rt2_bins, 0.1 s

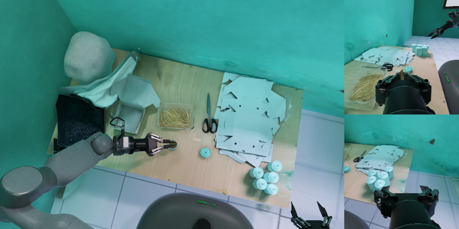R 297 -332 111, 76 22 -60, 28 -96 -1, 97. L 386 203 93, 31 -87 -38, -94 -34 0, 8. Camera 257 170 1236, 21 6 -98, 26 -97 -1

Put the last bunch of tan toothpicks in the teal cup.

0 128 128 128 128 128 128 0 128 129 127 128 128 128 241
